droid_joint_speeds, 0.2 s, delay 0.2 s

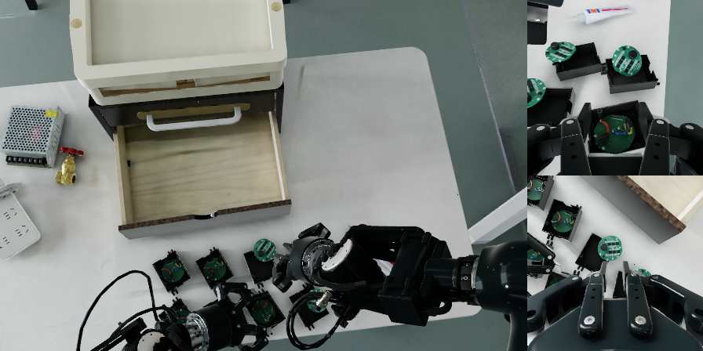R joints 80 -23 -21 93 111 -23 24, 360 -86 93, 28 29 -91, 71 -71 -1, 22. L joints -21 8 -26 -79 -20 13 16, 269 -45 34, 22 -77 -60, -96 -27 -1, 53. Camera 193 -29 1048, 32 -3 -95, -10 -100 0

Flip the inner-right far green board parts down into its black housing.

[0.00, 0.00, 0.00, 0.00, 0.00, 0.00, 0.00, 0.74, 0.01, 0.16, -0.05, -0.31, -0.05, 0.17, -0.01, 0.41]
